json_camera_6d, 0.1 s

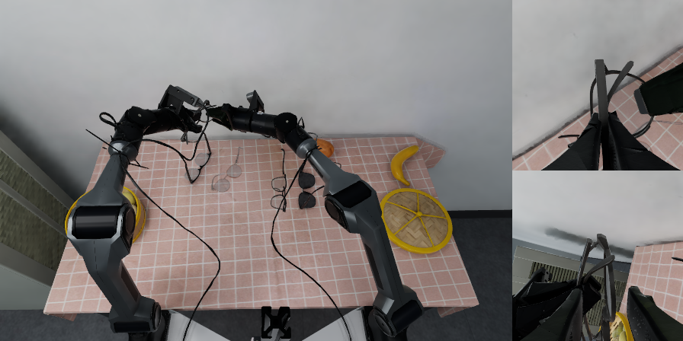R -120 -160 894, -90 -21 38, 31 28 91, 32. L -172 -160 892, 49 -25 84, 81 49 -32, 5. Camera 923, -1 -56 -83
{"right": {"position": [-0.120, -0.160, 0.894], "rotation": [0.301, -0.935, 0.189, 0.312, 0.283, 0.907], "gripper": 0.032}, "left": {"position": [-0.172, -0.160, 0.892], "rotation": [0.332, -0.833, -0.443, 0.808, 0.493, -0.323], "gripper": 0.005}}

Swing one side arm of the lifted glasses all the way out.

{"right": {"position": [-0.123, -0.160, 0.897], "rotation": [0.308, -0.936, 0.172, 0.328, 0.274, 0.904], "gripper": 0.028}, "left": {"position": [-0.172, -0.160, 0.892], "rotation": [0.331, -0.832, -0.444, 0.809, 0.493, -0.321], "gripper": 0.001}}
